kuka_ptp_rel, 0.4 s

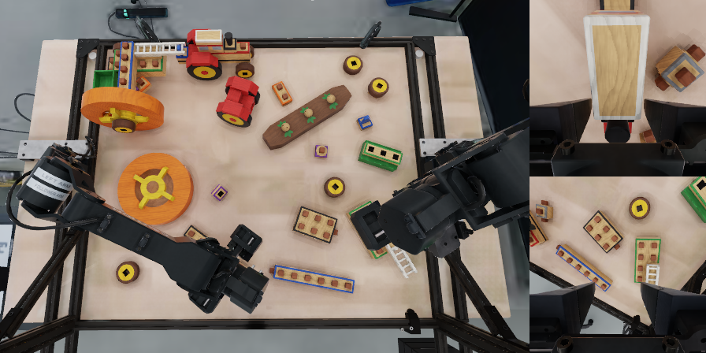R joints 30 81 89 -87 -1 -87, -128 -233 253, -10 15 -98, 44 -88 -18, 51. L joints -29 128 102 -54 1 7, -236 52 52, -10 -14 -99, 81 -59 0, 54. Camera -172 -22 805, 20 0 -98, -1 -100 0

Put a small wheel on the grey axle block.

R: GRIP(51.9)
L: PTP_REL {A1 -0.28, A2 4.21, A3 6.24, A4 -5.05, A5 -0.57, A6 -0.43}
L: GRIP(55.3)
